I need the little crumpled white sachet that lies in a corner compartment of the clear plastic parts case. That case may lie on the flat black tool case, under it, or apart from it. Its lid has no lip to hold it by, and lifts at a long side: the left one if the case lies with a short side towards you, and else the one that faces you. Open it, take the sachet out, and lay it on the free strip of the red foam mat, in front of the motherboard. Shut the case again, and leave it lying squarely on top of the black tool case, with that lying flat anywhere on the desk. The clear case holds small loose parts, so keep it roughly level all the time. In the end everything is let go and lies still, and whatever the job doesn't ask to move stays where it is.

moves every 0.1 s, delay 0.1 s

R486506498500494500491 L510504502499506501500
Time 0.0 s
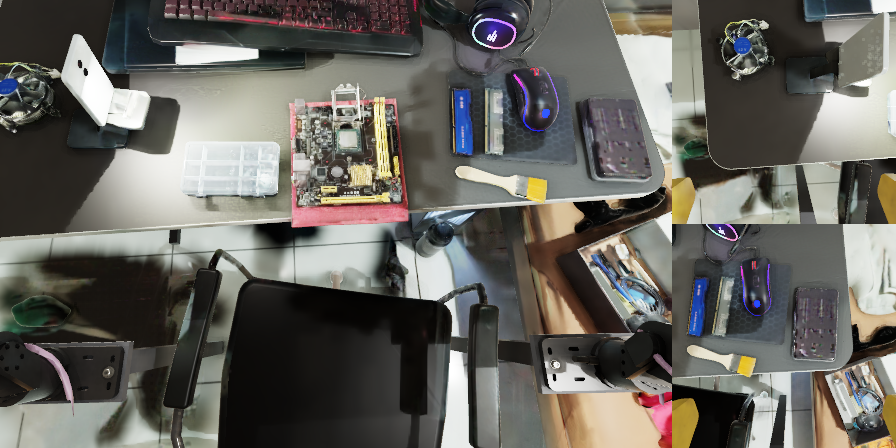C573 R608562311497587550600501504094 L387564307498589546600501501094

R473513496500487500491 L520508504498513502500
R470514495500486500495 L523509504498514502500
R466513493500483499491 L525509506498516503500
R463511494502482499491 L525510507498518503500
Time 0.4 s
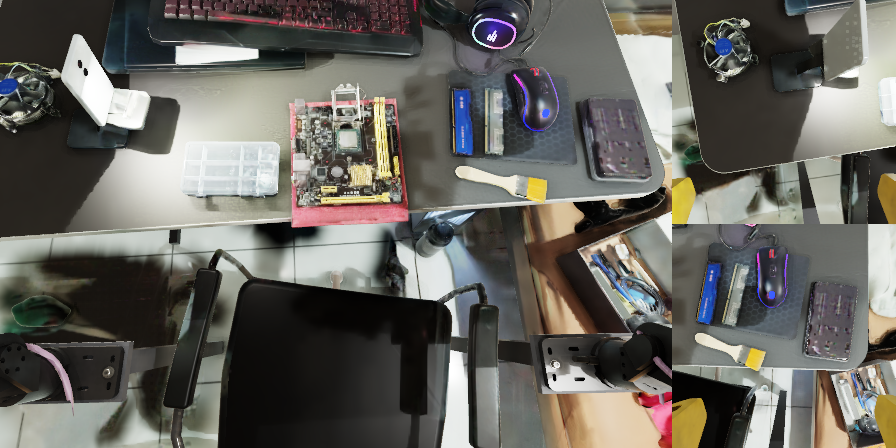C573 R600567309492588548599501515082 L394567307503590543599502489094

R467511495502483500495 L522509507498516503500
R466512494501483500491 L523511508498517503500
R465512495502482500491 L526511508498518503500
R466511496501483500495 L524510507498516503500
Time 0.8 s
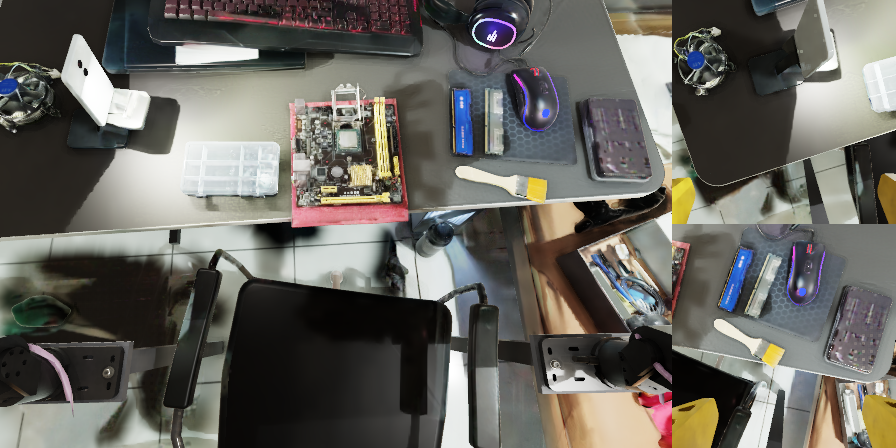C573 R589571308484588545594500533069 L401570309508592540596505471094

R465513494501482500491 L525510508498517503500
R464513495502482501491 L525511508498518503500
R467512494501484501495 L522510507498516503500
R465512494501483501491 L525511507498517503500
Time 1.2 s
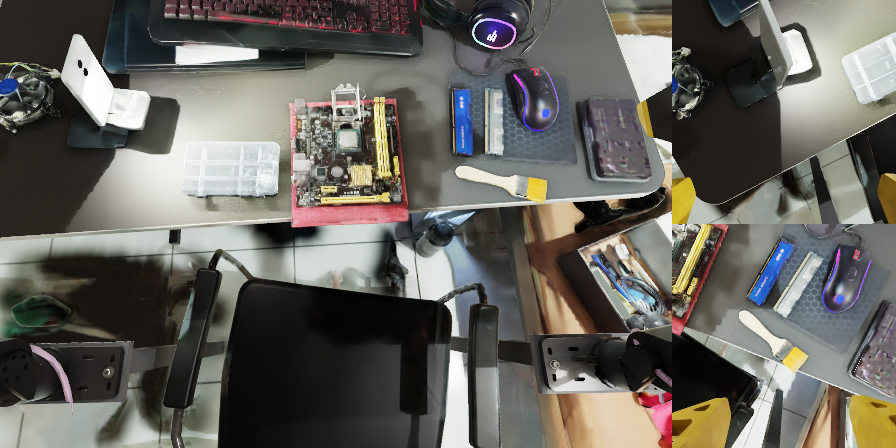C573 R578577306477589540587500550060 L410573311512593535589506455094

R463512495502482501491 L527511507498519503500
R466512495501483501495 L524510506498517502500
R465514494500482501491 L525512507498518502500
R463515495500481501491 L527512508498518502500
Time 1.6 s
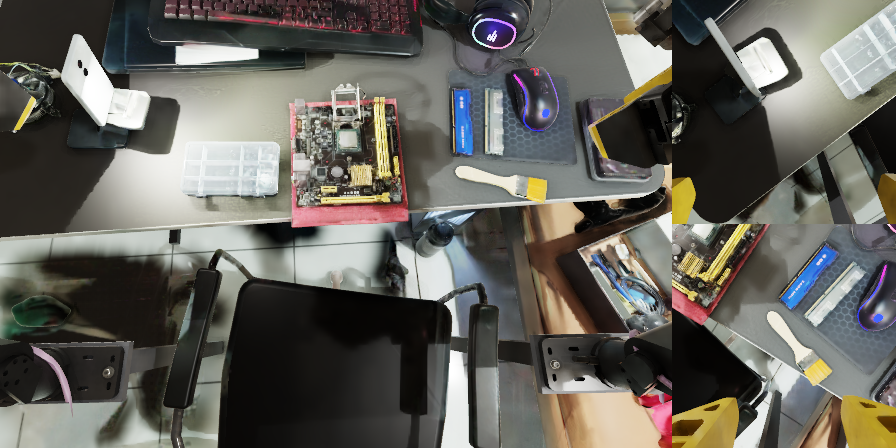C573 R569580304471588537578499563048 L416576312514594530580507441094

R466516495500483501495 L526510507498517501500
R463518494499482501491 L528513508498518501500
R461517494500481501491 L529514509498519501500
R465514494500483501495 L527511509499517500500
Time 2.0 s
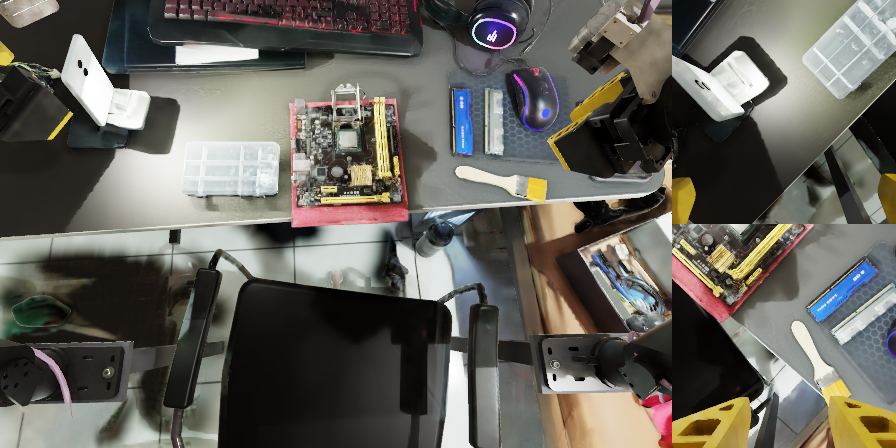C573 R558585303465588531565499576035 L424582314515596524569507428094

R464516493499482501490 L530515510498519500500
R462517493499481501491 L531516512499520500500
R465516493499482501495 L529513510499518499500
R463518492499481500491 L531516512499519499500
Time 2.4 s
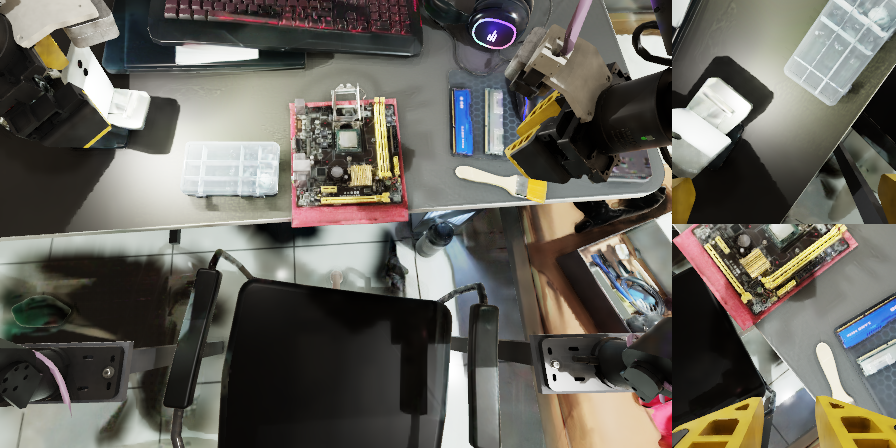C573 R547590301461589524551499586026 L432589316516597517555506416094

R462518492499480500491 L532518513499520499500
R466515492499482501495 L529516512500518499500
R465514492499482501491 L531520513499518499500
R464512493500481502492 L531522513499519499500
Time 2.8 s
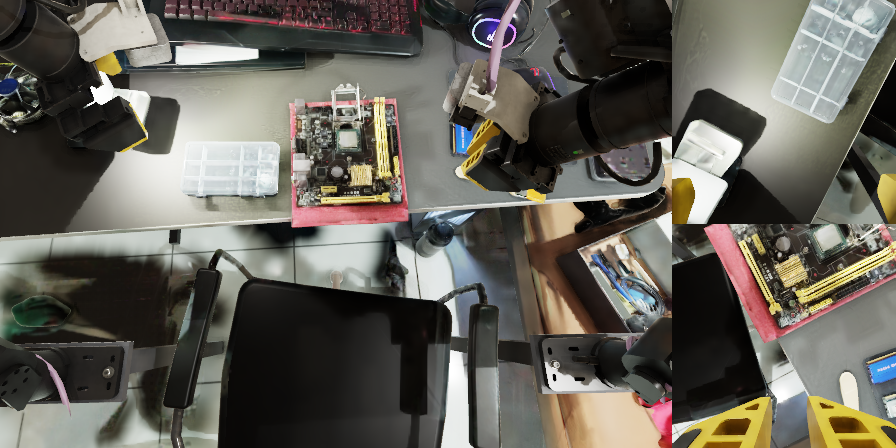C573 R538596299459590516536500593013 L439596319516598512540504408094

R464510493500482502500 L530521513498518498500
R461510493500481503491 L531524514498519499500
R461507494500481503491 L530523513498518499500
R462505494500481503500 L530521512498518498500
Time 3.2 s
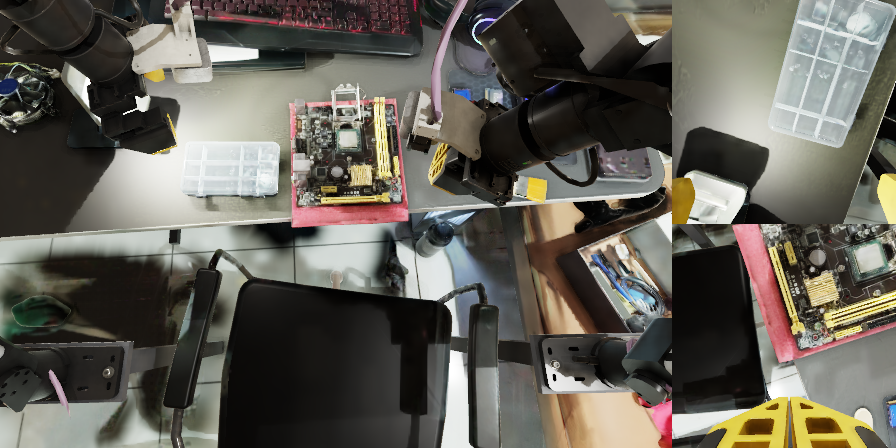C573 R528602297458590508520501598000 L446605324515599506524502403094

R472502495500486503500 L523513508498513498500
R484499495500491503500 L520511506498512498500
R492496495500495503500 L518508505499510498500
R494495496499496502500 L518509504498510498500
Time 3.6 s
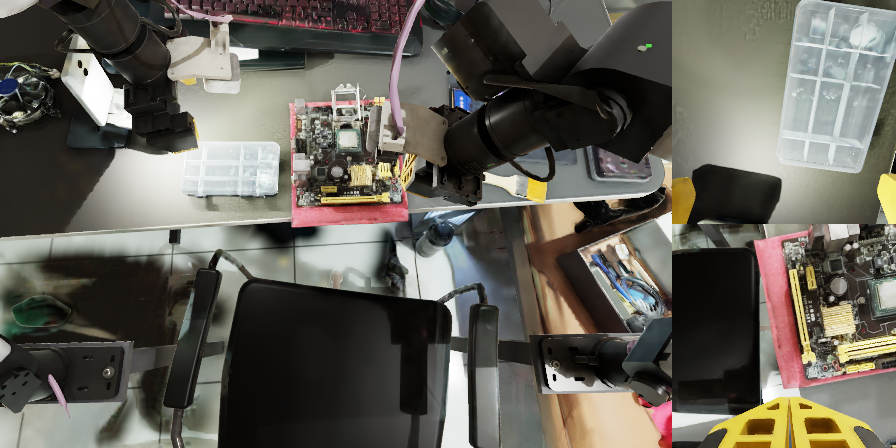C573 R522604297456590505511500599000 L452610327515599504513502401094

R494495496499496502500 L516510502497509498500
R495496495499497502500 L514509502497508498500
R495496495499497502500 L513507501497507498500
R496496496499497501500 L513505500498507498500
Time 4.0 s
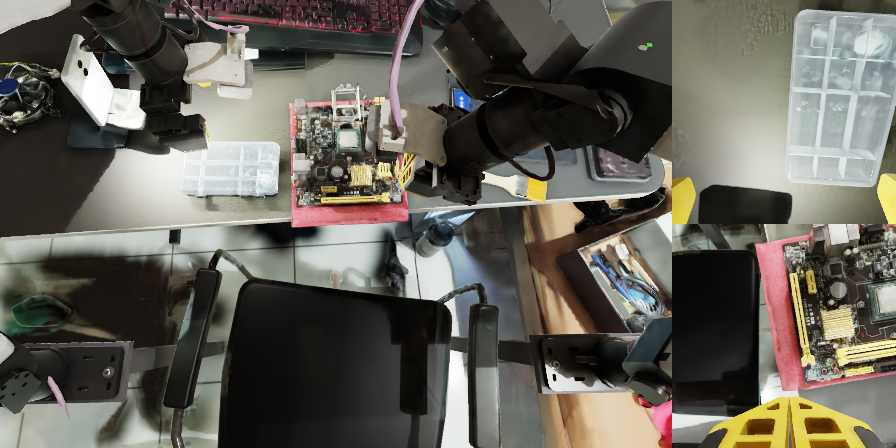C573 R521604297456589504510500600000 L454614328514599502506501400094

R497497497 L514505500498506498500
R499498498 L513506499497506498500
R501502498 L511505500497505498500
R502503498 L509503499497504498500
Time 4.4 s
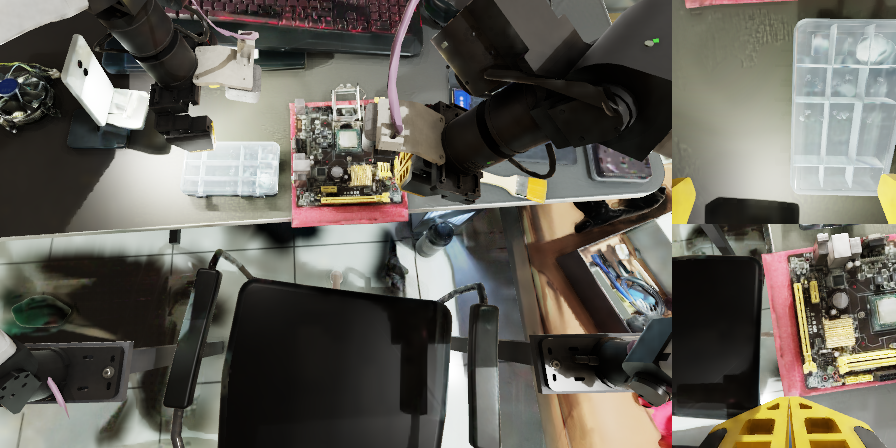C573 R520602296454589503507500600000 L456616329514599501502501400094

R501503499 L507501497497503498500
R501502500 L507499497497502497500
L507500496497502497500
L507500496497502497500
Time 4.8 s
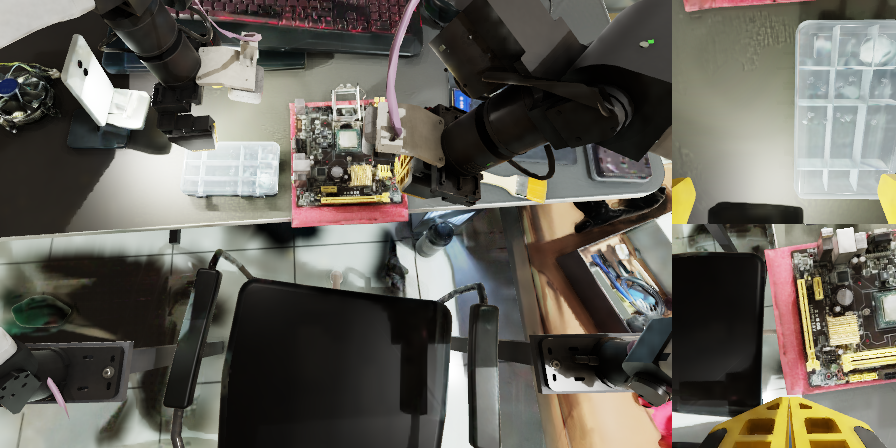C573 R521603296455589502507501600000 L457616329514599501501501400094

L505500497498502498500
L504501497
L502501497
L500500498
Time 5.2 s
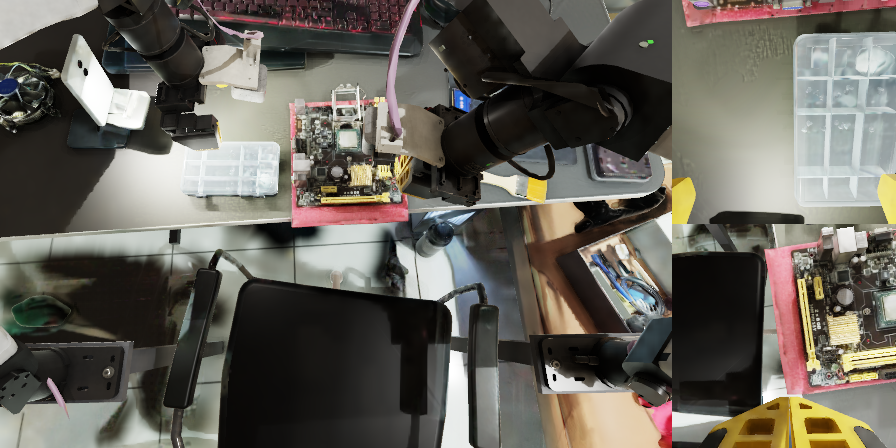C573 R521603296455589502507501600000 L458616329517599500499500400094

hold
hold
hold
hold
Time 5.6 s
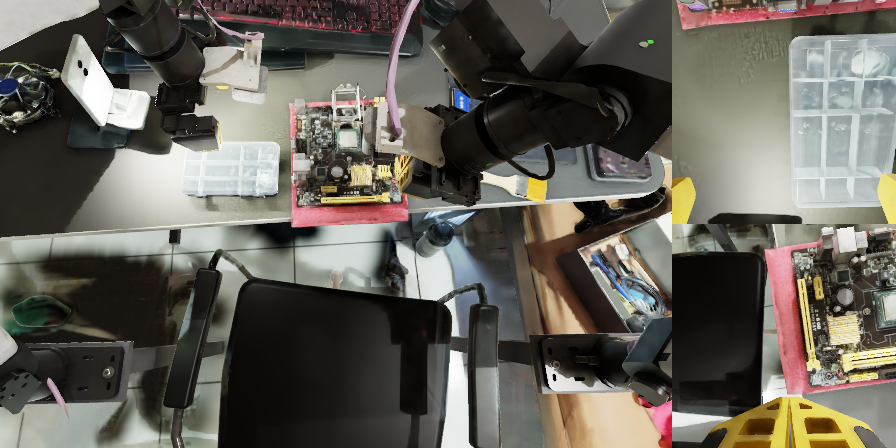C573 R521603296455589502507501600000 L458616329517599499499499400094

hold
R500500500500501500505 L500507514
L500515527
L500519532500499500500
R486504504501500500500 L497522533
R472508508503499500500 L496521532
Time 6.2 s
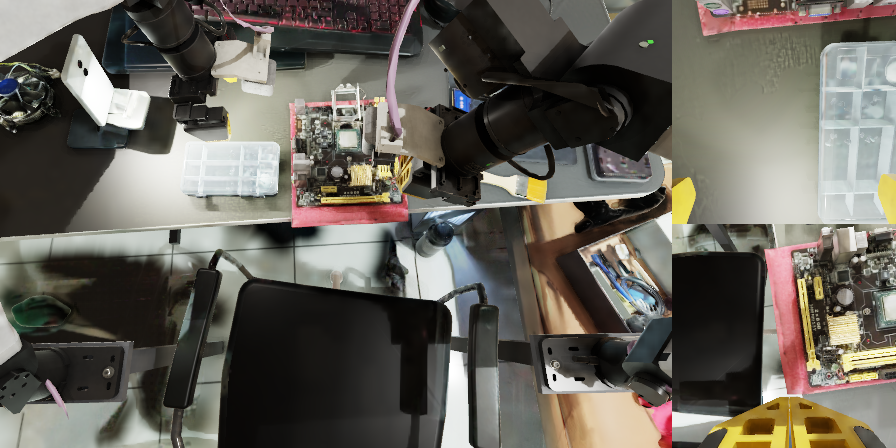C573 R520603296455589502507501600000 L460622337516599499499499400094

R465510510504499501500 L498516530
R460510513506500501500 L498518522500499500500
R460508515506501502500 L497520515
R460505516507501502500 L496520510
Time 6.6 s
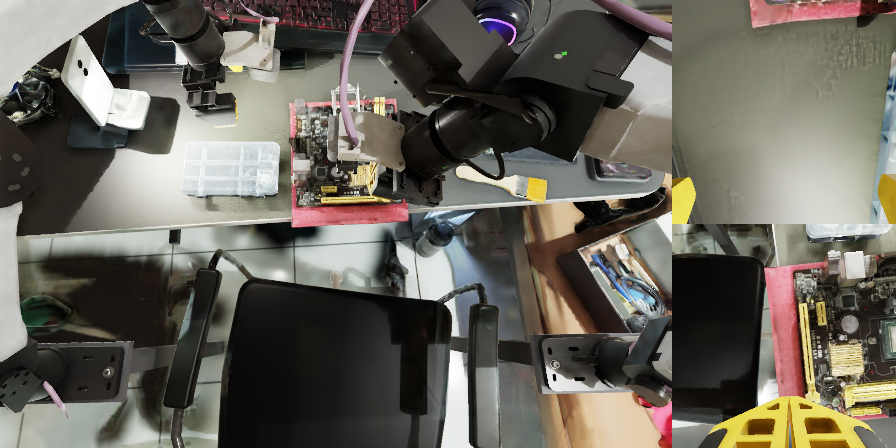C573 R509608298456590503503499600000 L460628345516599499500499400094

R459506516507501502500 L497520507
R459507516507501502500 L498520506
R461507515506501502500 L498519504
R461508515506501502500 L497518500
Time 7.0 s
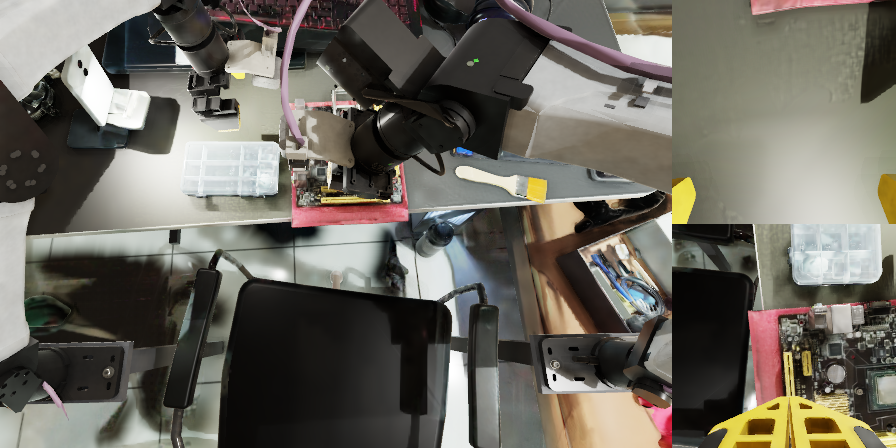C573 R496611302455589506501494600000 L460633346516599499500499400094

R460509515506501501500 L497515497
R462508514506501501500 L498510496
R461509514506501501500 L499504496
R463510513506501501500 L499499496
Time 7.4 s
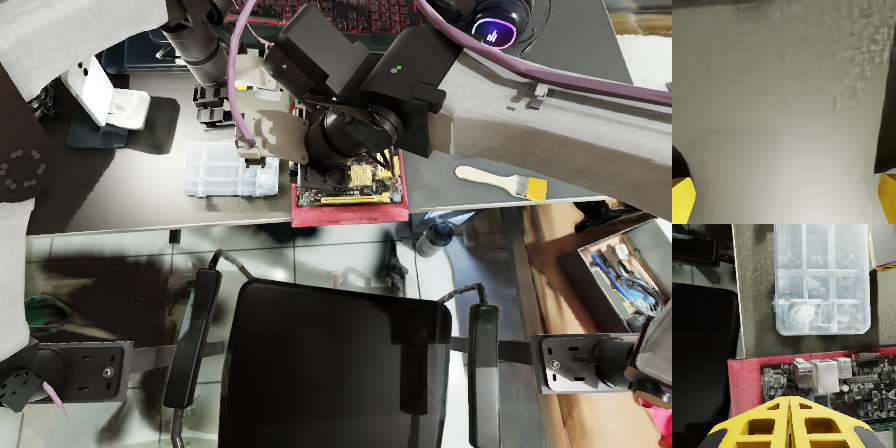C573 R483614305454588510499489599000 L459638345515599497500497400094

R465509513505501500500 L498497494
R477508509504502499500 L498497495
R483507507503502499500 L498496495
R487507505502502498500 L497496495
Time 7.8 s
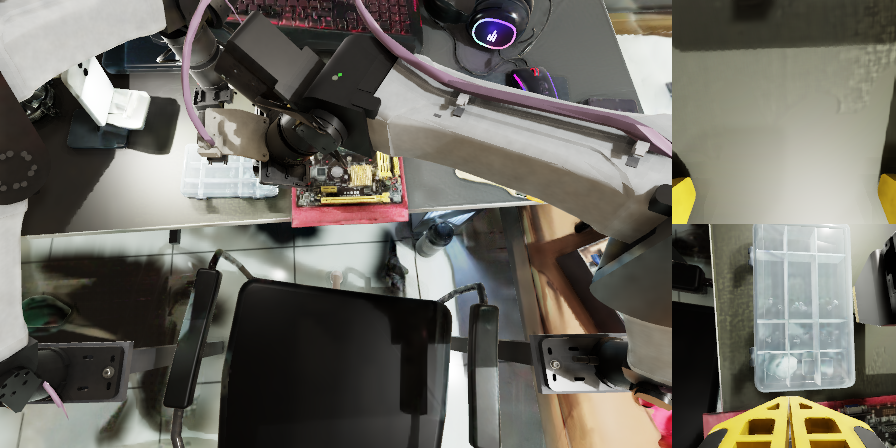C573 R473617308452587513498484599000 L459639345516599499500499400094

R485507506 L498496495
R486508505502501499500 L498496495
R490509503 L498496495
R493508502 L498496495
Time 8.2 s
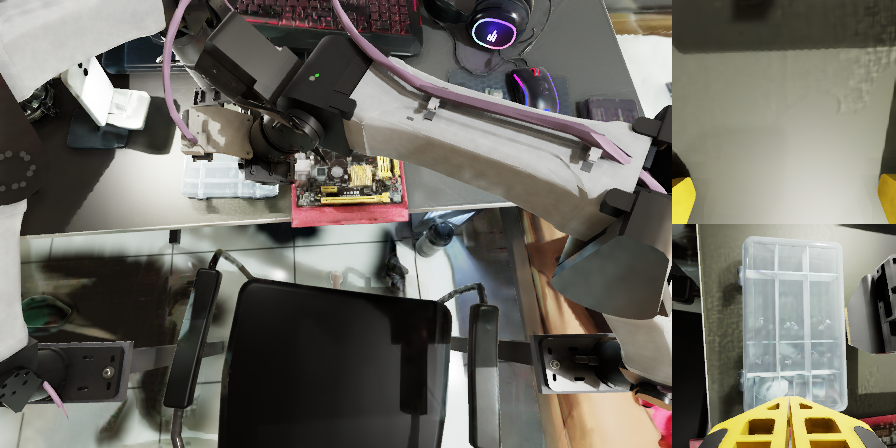C573 R469618310452586515498482598000 L459639345516599500500500400094

R492506502 L498496495
R492506502 L499496497
R492506502501501498500 L499496498
R494507501 L500496499
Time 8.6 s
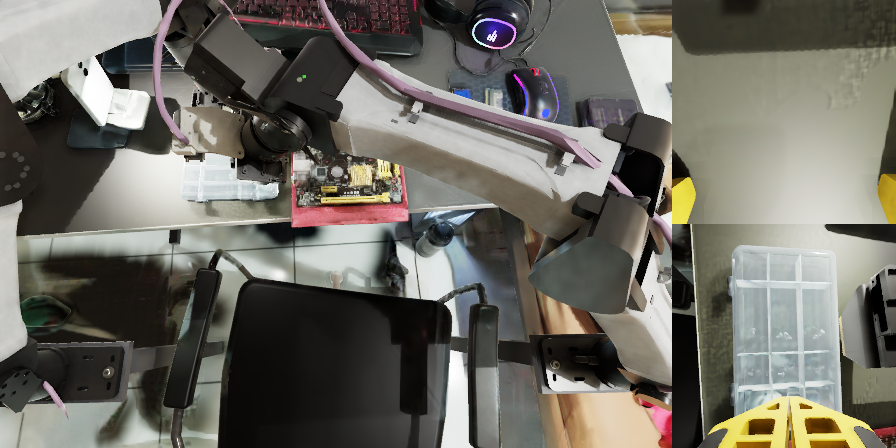C573 R466618311452586515498481598000 L459639344516599499500499400094

R498507500 L500496499
R501507500 L500497500
R501506500 L501497501
R501505501 L501497502
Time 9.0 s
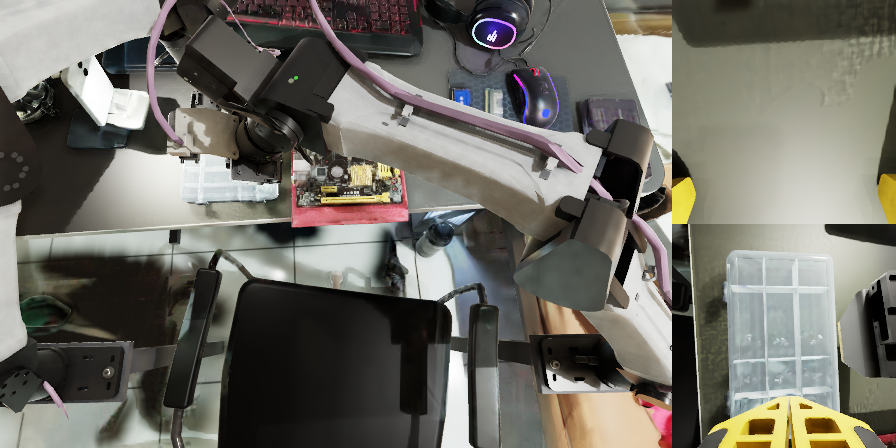C573 R465619311452587515498481598000 L458638343516599498501498400094

R500505501 L501498502
R500504501 L501499503
R499503500 L501499503
L501499503
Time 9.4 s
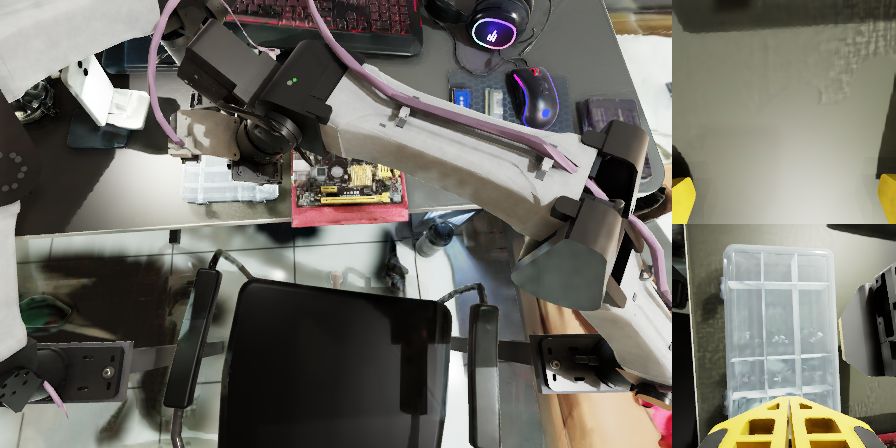C573 R465620311454587516498481598000 L458638343516599498501498400094

L501499503
L501499503
L501499503
L501499503
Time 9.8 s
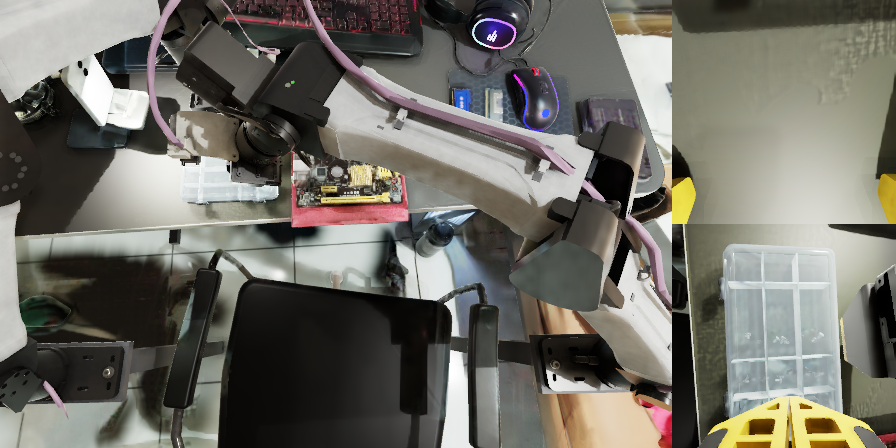C573 R465620311454587516498481598000 L458638343516599498501498400094

L501499502
L501499502
hold
R492506490505500500500
R484513480510499500500
R476520471514499499500
R480511475513499500500
R476503481515500503500
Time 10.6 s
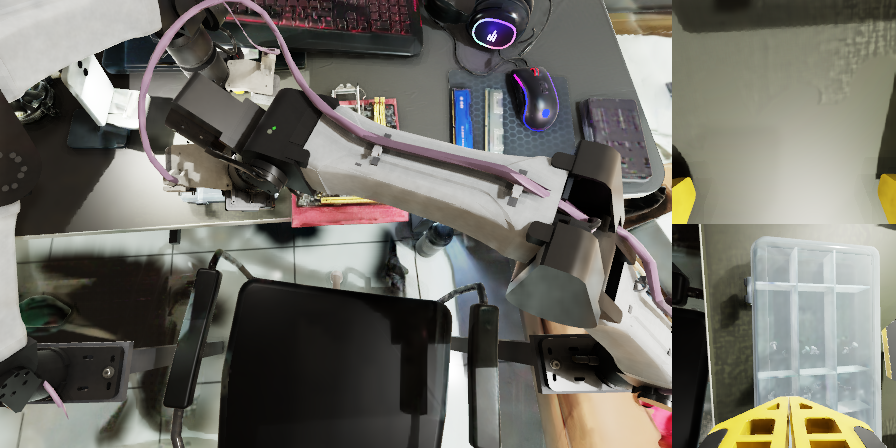C573 R460627301456587522494473596000 L458638343516599498501498400094

R478508487517502503500
R480514489517503501500
R485522494517503500500
R489530496515503498500
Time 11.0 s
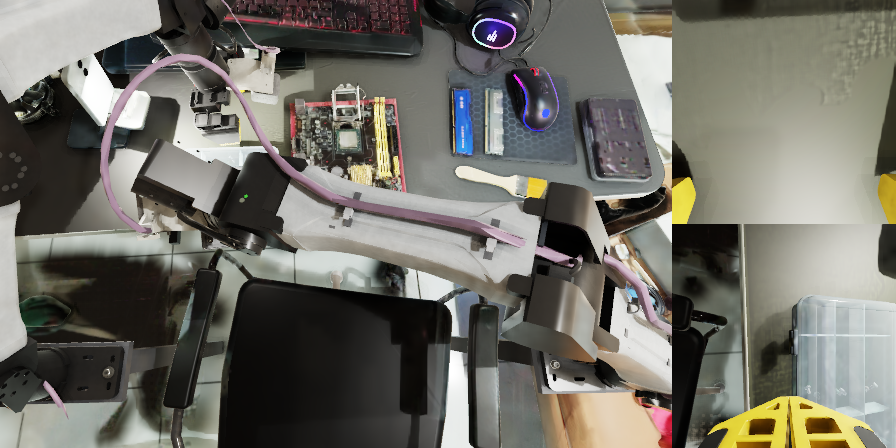C573 R453629295454582534494459591000 L459638343516599499501498400094

R495531504514503498500
R500529512512504498500
R502519518509503498500
R501510521507502499500
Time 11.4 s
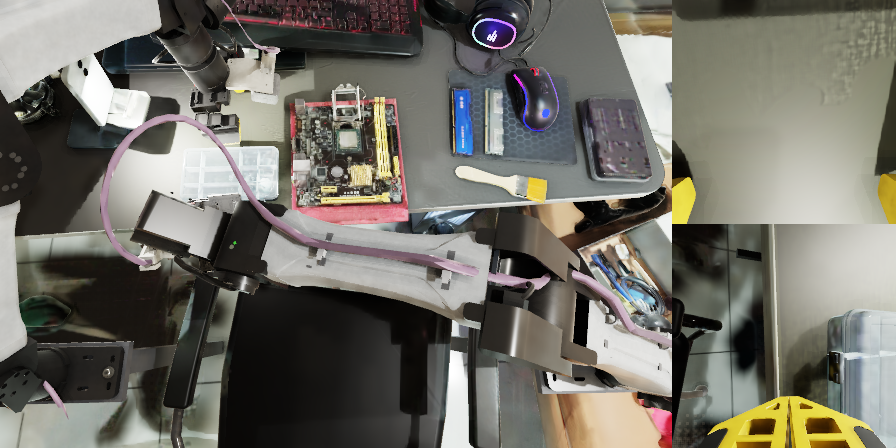C573 R451638294457580543494450587000 L459638343516599499501498400094

R501504522505501500500
R500500524504500500500
R501497522507501500500
R501495518511500500500
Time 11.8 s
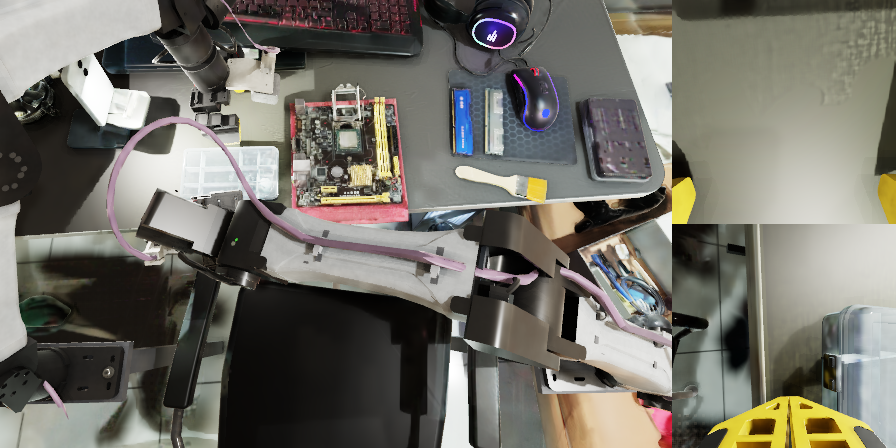C573 R451639298457578545495448585000 L459638343516599499501498400094

R501491513515500500500
R501489512518500501500
R503483514519501501500
R504479514518501501500 L499502498
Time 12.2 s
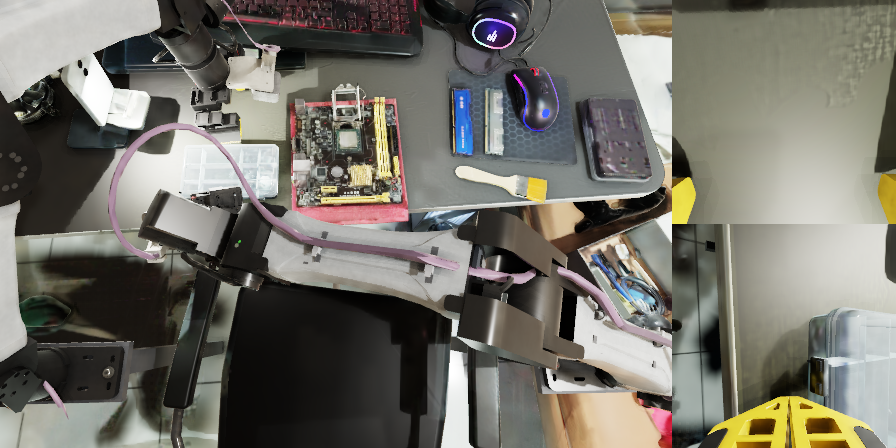C573 R450638300457572554495438578000 L459637344516599500501499400094

R504474515516499502500 L499502498
R504470515515498503500 L499502498
R503465516513496506500 L499502499
R501460517511495508500 L499502500
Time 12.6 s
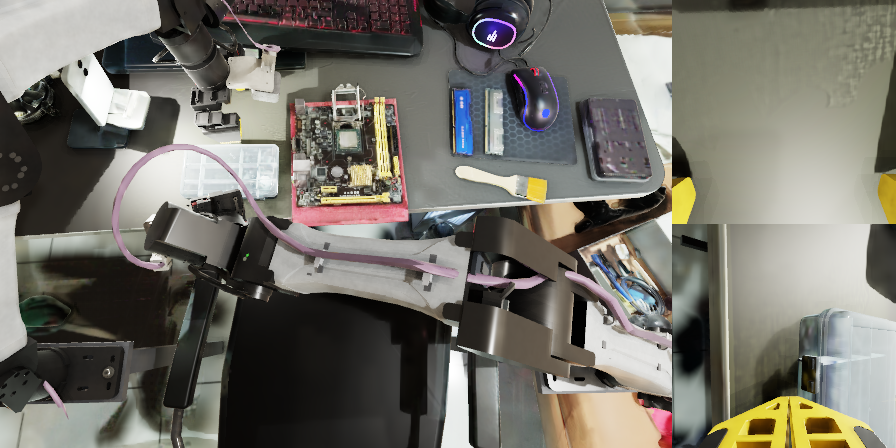C573 R451638301455566560491430571000 L459637344517599500501500400094

R500456520508495510500 L499502500
R498452522506494512500 L499502501
R498455521505496511500 L499502501
R498455523505496512500 L499502501
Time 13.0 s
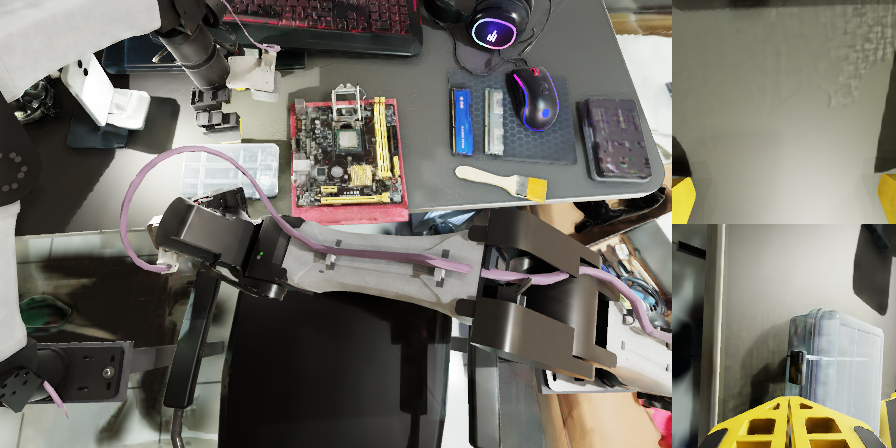C573 R451634302448563558489428568000 L459637345517599500501500400094

R499458523505496512500 L499503500
R501461522504496512500 L498504499
R501463521504497510500 L498505498
R501463520504498510500 L498507497497500501500
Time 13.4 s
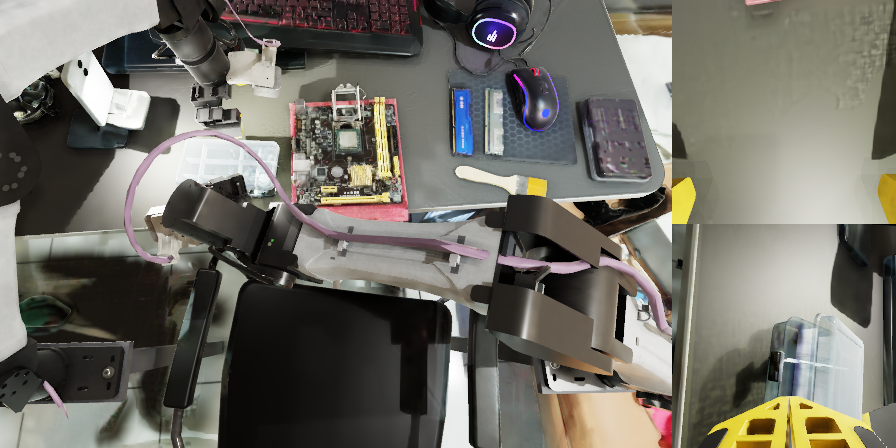C573 R450631304442560555489427568000 L460635346518598502501502400094

R502464520504498510500 L497508496497500502500
R503465520504497510500 L497509497496500502500
R503466519504498509500 L498509496497500502500
R503467519505500508500 L498509496497500502500
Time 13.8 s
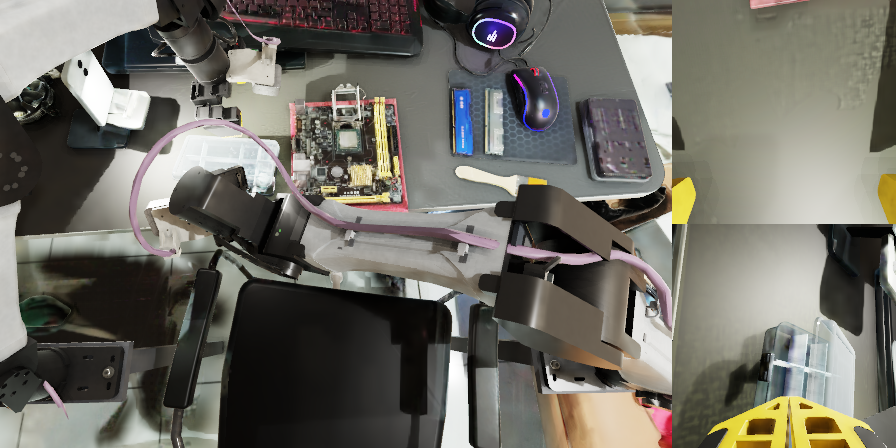C573 R449629306437558552490427568000 L460635346518598502501502400094

R504469517505501506500 L498510496497500501500
R505471516504501506500 L497510496497500501500
R505472515504502506500 L497509496497500501500
R505472515504502506500 L498509496497500501500
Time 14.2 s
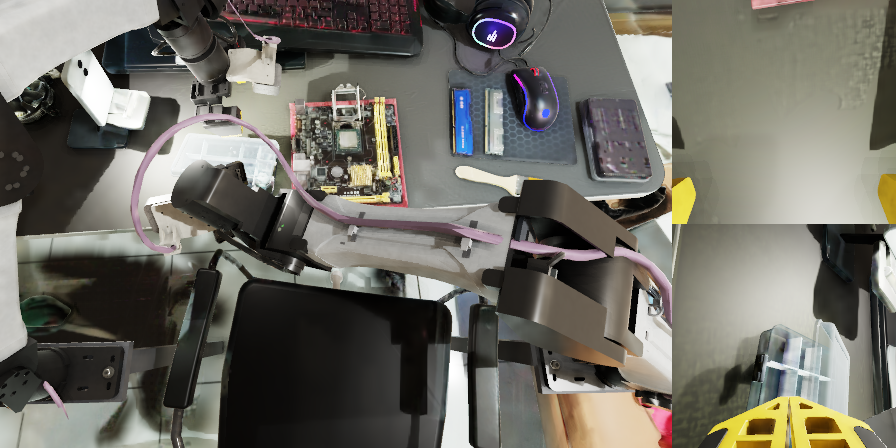C573 R449628306436557551490427568000 L460635346518598502501502400094

R504474515504502505500 L498509496497500501500
R503482512503502503500 L498509495497500502500
R502493506 L497508495497500502500
R501504499 L497508495498501503500
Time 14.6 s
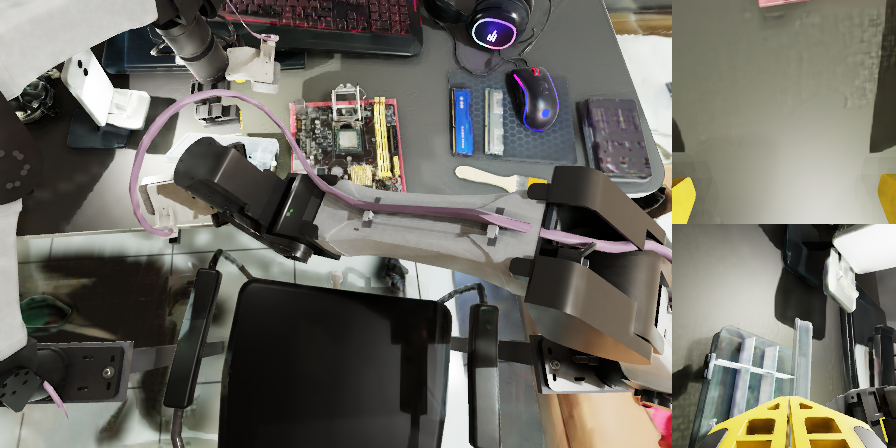C573 R450619311433551555496424565000 L459635347519598502502501400094

R501508496 L497507495498501502500
R501508496 L497507495498501502500
R501508496 L497507495498501502500
R501508496 L497507495498501502500
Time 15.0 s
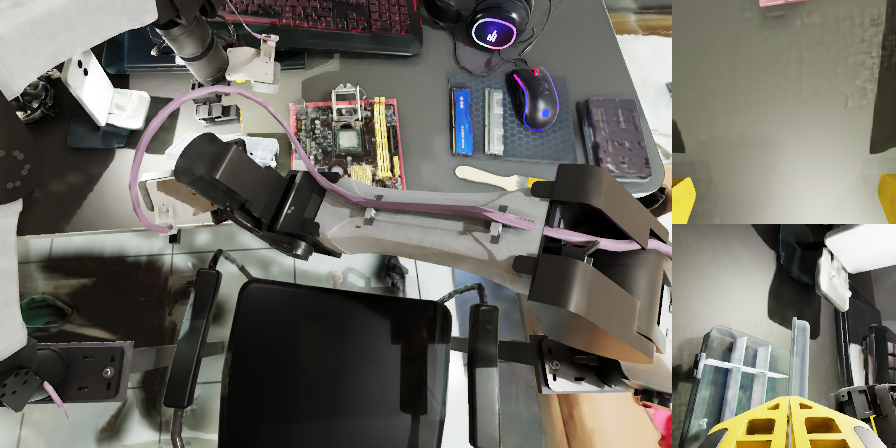C573 R450619311433550555496424565000 L459635347519598502502501400094

R501508496 L497507495498501502500
R500508496 L497507495498501502500
R500508496 L497507495498501502500
R500507497 L497507495498501502500
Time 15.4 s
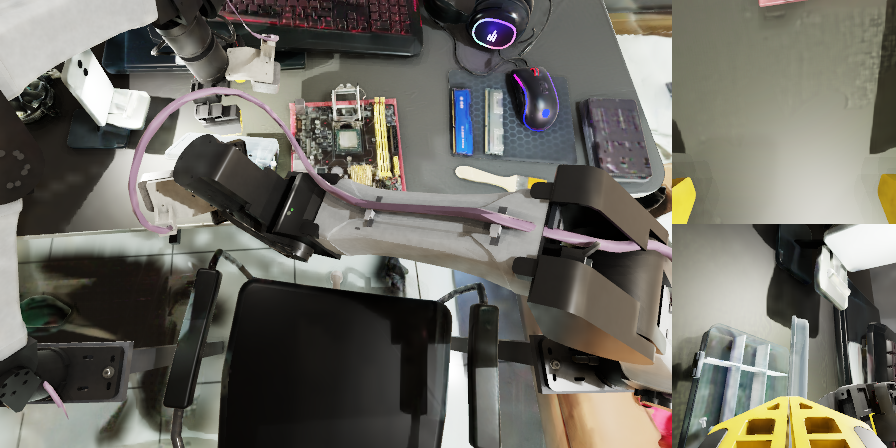C573 R450619311434550556496424564000 L459635347519598502502501400094

R501507498 L497507495498501502500
R501506499 L497507495498501502500
R500506499 L497507495498501502500
R500505499 L497507495498501502500
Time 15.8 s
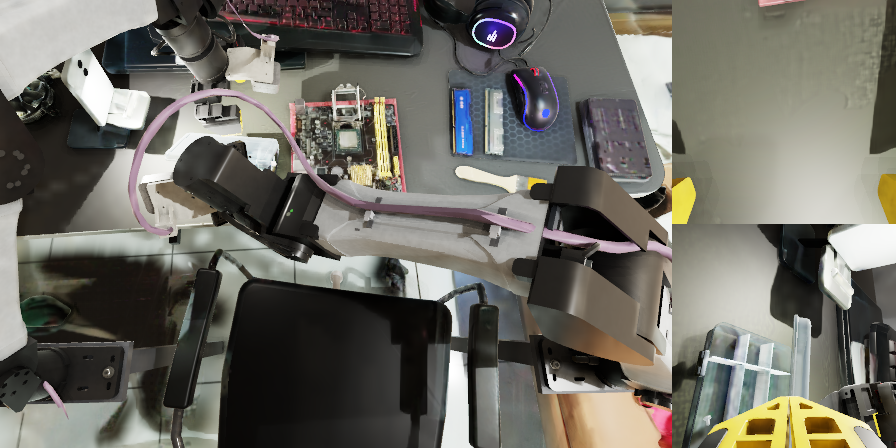C573 R450620310434551555495424565000 L459635347519598502502501400094

R499504499 L497507495498501502500
R499504499 L497507495498501502500
R499504499 L497507495498501502500
R499503499 L497507495498501502500
R499503499 L497507495498501502500
R499503499 L497507495498501502500
R499503499 L497507495498501502500
R499503500 L497507495498501502500
R500502500 L497507495498501502500
L497507495498501502500
L497507495498501502500
